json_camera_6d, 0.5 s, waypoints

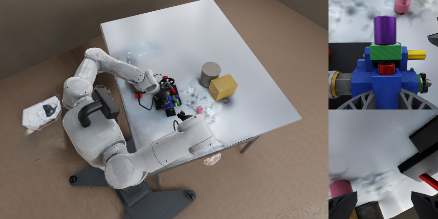R 143 28 1268, 0 -33 94, -87 -46 -16, 59. L 18 -52 1259, 44 35 83, 23 84 -49, 25. Camera 1199, 0 -51 -86
{"right": {"position": [0.143, 0.028, 1.268], "rotation": [-0.488, 0.824, 0.287, -0.873, -0.462, -0.159], "gripper": 0.059}, "left": {"position": [0.018, -0.052, 1.259], "rotation": [0.868, -0.405, -0.289, 0.231, 0.843, -0.485], "gripper": 0.025}}

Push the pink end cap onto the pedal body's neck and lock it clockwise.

{"right": {"position": [0.215, -0.004, 1.328], "rotation": [-0.578, 0.809, 0.109, -0.744, -0.577, 0.337], "gripper": 0.060}, "left": {"position": [0.018, -0.052, 1.259], "rotation": [0.868, -0.405, -0.289, 0.232, 0.843, -0.485], "gripper": 0.000}}
